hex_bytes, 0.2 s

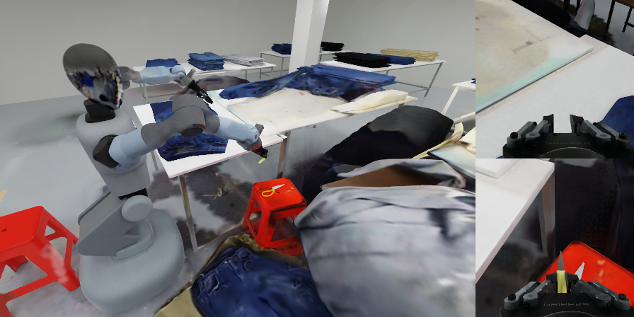R 155 644 1004, 38 77 52, 80 0 -60, 12. L -189 466 1455, 74 65 -18, -23 0 -97, 23. Camera 635, 0 55 84, 100 0 0

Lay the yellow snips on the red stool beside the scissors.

7578ED8EC7837FB890FFF800800800800800800C4B
